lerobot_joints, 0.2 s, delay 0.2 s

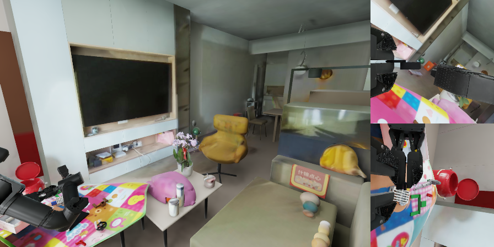R joints -41 -42 50 -122 -42 42 27, 397 76 258, 14 87 -48, 99 -15 2, 27. L joints 13 51 -42 -131 -14 25 43, 403 151 214, 99 -15 0, -10 -67 -73, 4. Camera -243 -1218 1021, 89 39 -24, 41 -91 0
{"right_j1.pos": -40.8, "right_j2.pos": -41.5, "right_j3.pos": 50.0, "right_j4.pos": -122.2, "right_j5.pos": -41.5, "right_j6.pos": 42.0, "right_j7.pos": 27.2, "right_grip.pos": 32, "left_j1.pos": 13.4, "left_j2.pos": 51.0, "left_j3.pos": -42.4, "left_j4.pos": -130.9, "left_j5.pos": -13.7, "left_j6.pos": 24.9, "left_j7.pos": 42.7, "left_grip.pos": 5}

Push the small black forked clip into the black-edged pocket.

{"right_j1.pos": -41.2, "right_j2.pos": -41.1, "right_j3.pos": 50.2, "right_j4.pos": -121.9, "right_j5.pos": -41.6, "right_j6.pos": 42.8, "right_j7.pos": 27.2, "right_grip.pos": 31, "left_j1.pos": 13.6, "left_j2.pos": 50.2, "left_j3.pos": -42.8, "left_j4.pos": -131.1, "left_j5.pos": -14.2, "left_j6.pos": 25.4, "left_j7.pos": 43.0, "left_grip.pos": 0}
